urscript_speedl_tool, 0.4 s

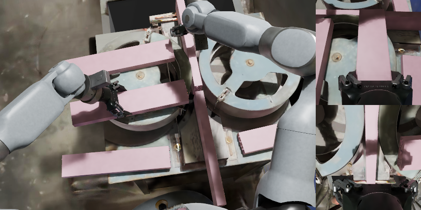R 115 1086 650, -4 93 38, -99 2 -15, 101. L -100 1081 368, 52 85 8, 20 -3 -98, 83. Camera 1255, 0 95 32, 100 0 0

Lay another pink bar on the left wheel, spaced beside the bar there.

speedl(in_tool([0.001, 0.002, 0.000, 0.00, 0.00, 0.00]), a=5) # right
rq_move(0) # right
speedl(in_tool([-0.001, 0.003, 0.002, -0.01, 0.00, 0.00]), a=5) # left
rq_move(149) # left
